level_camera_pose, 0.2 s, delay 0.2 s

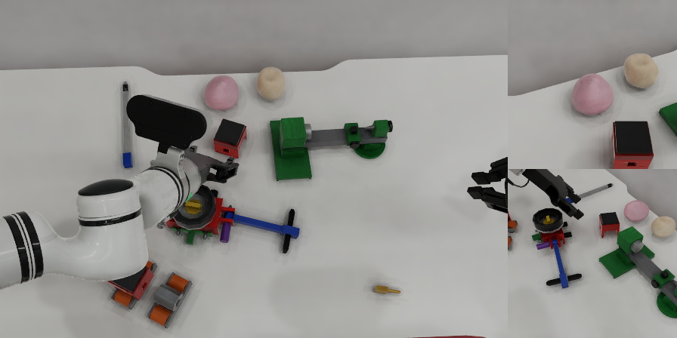R 297 606 278, -61 75 27, 41 0 91, 16. L -68 703 368, 21 77 61, 94 1 -33, 56. Camera 796, 0 90 45, 100 0 0
R574651319439575527541500591016 L483676342521577561594501467056

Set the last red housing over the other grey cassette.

R574651320439575527541500591016 L484678346521577561594501467057
